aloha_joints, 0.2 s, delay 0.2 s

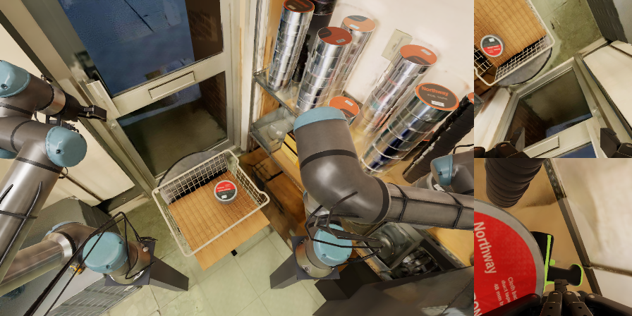R joints -3 -107 121 -135 -85 83, 131 -850 203, 5 -53 -85, 9 -84 53, 0. L joints 72 -125 112 -103 -82 -15, 378 418 305, 46 1 -89, 1 100 2, 88. Camera -162 -43 889, 54 -2 -84, -3 -100 0
[1.260, -2.187, 1.962, -1.796, -1.423, -0.266, 1.00, -0.046, -1.860, 2.104, -2.364, -1.491, 1.442, 0.00]

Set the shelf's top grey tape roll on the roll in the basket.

[1.260, -2.187, 1.962, -1.796, -1.423, -0.266, 1.00, -0.042, -1.925, 2.160, -2.356, -1.493, 1.446, 0.00]
